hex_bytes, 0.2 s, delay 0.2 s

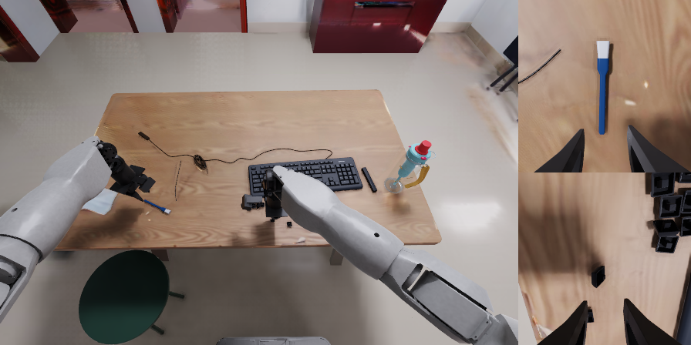R 53 789 368, 1 100 1, -2 -1 100, 29. L -392 762 423, 23 97 -11, -41 0 -91, 34. Base. Head 0 56. Camera 842, 0 83 56, 100 0 0

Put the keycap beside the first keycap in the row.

7FF8158077EA802812AA2800800800800800800A01800800800800800
